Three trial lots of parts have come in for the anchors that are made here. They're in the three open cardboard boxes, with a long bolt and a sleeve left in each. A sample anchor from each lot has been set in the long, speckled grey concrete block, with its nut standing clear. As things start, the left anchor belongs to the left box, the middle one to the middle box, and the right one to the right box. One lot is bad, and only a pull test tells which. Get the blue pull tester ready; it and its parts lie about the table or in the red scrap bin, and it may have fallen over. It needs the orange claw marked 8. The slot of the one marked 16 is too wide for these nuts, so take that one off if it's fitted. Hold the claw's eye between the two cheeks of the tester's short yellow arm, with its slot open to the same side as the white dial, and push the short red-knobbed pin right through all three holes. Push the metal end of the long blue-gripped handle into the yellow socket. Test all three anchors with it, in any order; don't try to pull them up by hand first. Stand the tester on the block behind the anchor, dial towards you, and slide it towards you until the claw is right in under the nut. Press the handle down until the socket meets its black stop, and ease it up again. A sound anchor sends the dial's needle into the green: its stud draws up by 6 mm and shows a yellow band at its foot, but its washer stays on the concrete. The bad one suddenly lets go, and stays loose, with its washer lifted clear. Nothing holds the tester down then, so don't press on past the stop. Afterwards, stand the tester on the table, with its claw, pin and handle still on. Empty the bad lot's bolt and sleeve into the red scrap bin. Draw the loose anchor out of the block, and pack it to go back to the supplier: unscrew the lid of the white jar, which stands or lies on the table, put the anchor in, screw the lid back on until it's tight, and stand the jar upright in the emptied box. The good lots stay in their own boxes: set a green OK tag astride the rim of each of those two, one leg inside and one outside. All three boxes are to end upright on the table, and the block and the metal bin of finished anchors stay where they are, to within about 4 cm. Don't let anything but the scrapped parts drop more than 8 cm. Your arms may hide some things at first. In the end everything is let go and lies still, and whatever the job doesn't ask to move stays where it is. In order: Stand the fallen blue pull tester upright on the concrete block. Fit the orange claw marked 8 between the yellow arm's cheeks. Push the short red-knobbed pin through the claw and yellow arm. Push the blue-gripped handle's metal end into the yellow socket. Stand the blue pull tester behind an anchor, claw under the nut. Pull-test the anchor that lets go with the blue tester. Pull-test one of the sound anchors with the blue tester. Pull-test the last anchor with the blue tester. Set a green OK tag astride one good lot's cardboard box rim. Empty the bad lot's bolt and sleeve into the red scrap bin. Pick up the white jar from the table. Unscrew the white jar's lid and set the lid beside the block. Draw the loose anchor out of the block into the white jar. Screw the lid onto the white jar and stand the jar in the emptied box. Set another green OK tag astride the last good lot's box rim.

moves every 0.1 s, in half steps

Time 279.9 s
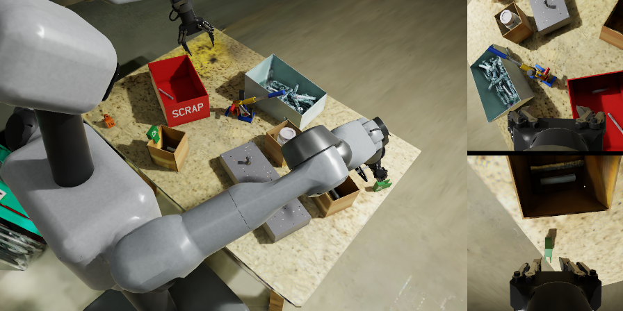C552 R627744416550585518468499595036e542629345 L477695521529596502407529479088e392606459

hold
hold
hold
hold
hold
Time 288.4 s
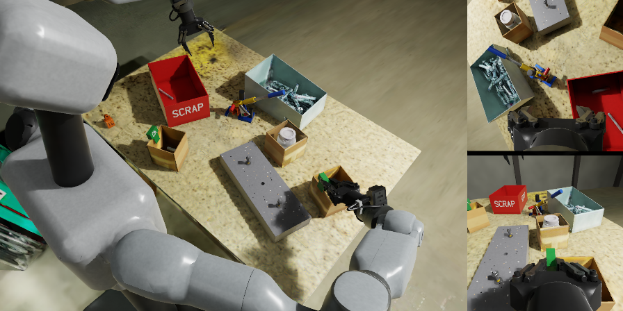C552 R575726404467552578592499540018e548647281 L477695521529596502407529479088e392606459

R504534499
R506534500
R504534499
R504520499500500500519
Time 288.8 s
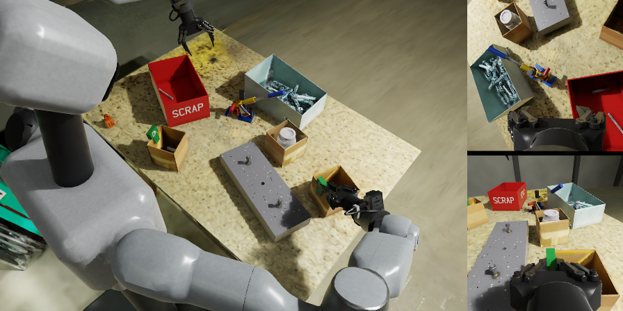C552 R575732404467552578592499540018e549649283 L477695521529596502407529479088e392606459

R504510499500500500519
R506502500500500500516
R504502499500500500505
R504502499
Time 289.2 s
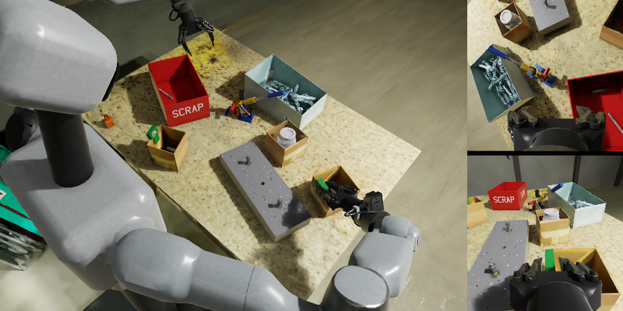C552 R576732404466552578592499540035e549649284 L477695521529596502407529479088e392606459

R504500499
R504500499
R509494490
R513488481
R519484474
R519486474
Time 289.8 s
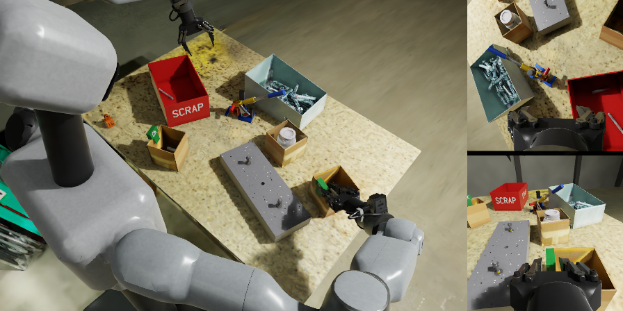C552 R577730400466552578591499541035e549649282 L477695521529596502407529479088e392606459

R519486474
R517484476
R519482476
R517482476
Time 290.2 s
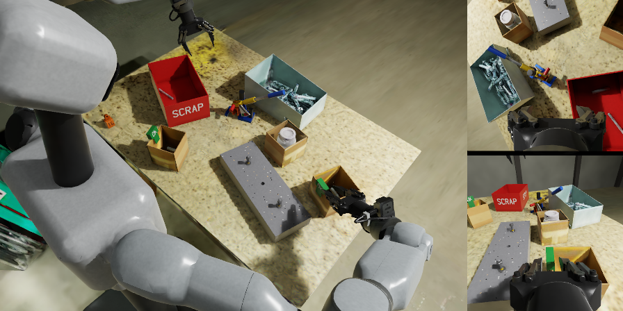C552 R579727396466552578591499541035e547648278 L477695521529596502407529479088e392606459

R516486478
R516484478
R516480478
R518478478
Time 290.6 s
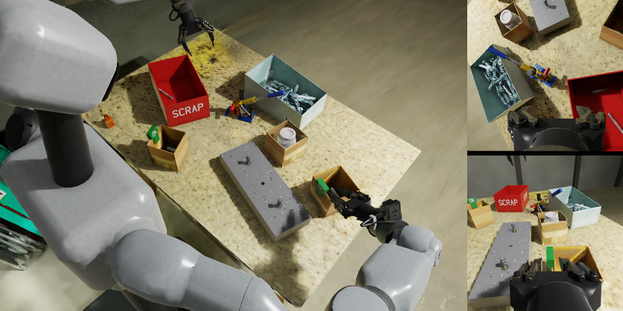C552 R580723392466552578591499541035e546647275 L477695521529596502407529479088e392606459

R516478479
R516478479
R516478479
R515484483
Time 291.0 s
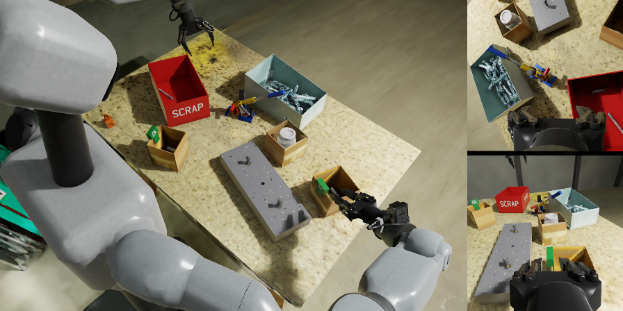C552 R582720388466552578591499540035e545647273 L477695521529596502407529479088e392606459

R513490491
R507496496
R506498500
R504498499
R504498499
R504498499
R504498499
R504498499
R504498499
R504500499
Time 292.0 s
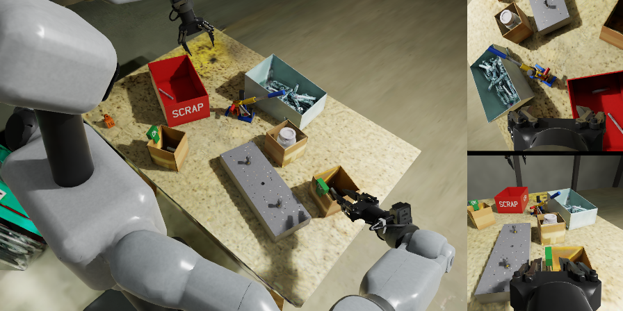C552 R583719388467552578592499540035e545647272 L477695521529596502407529479088e392606459

hold
hold
hold
hold
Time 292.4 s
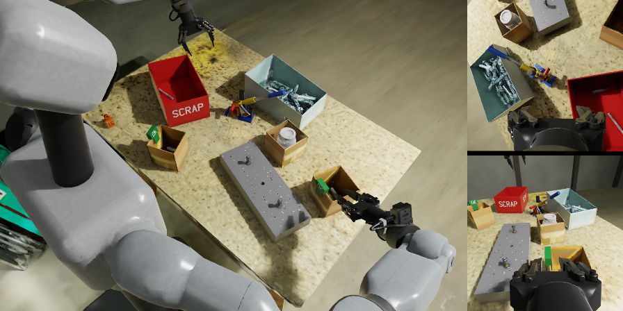C552 R583719388467552578592499540035e545647272 L477695521529596502407529479088e392606459

hold
hold
hold
hold
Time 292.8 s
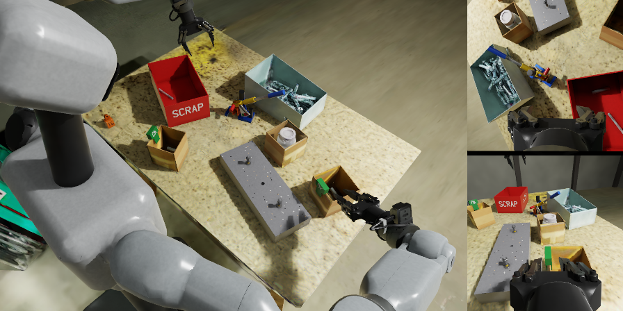C552 R583719388467552578592499540035e545647272 L477695521529596502407529479088e392606459

hold
hold
hold
hold
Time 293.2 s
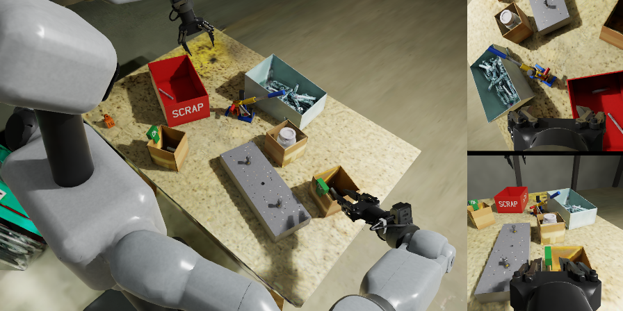C552 R583719388467552578592499540035e545647272 L477695521529596502407529479088e392606459

done
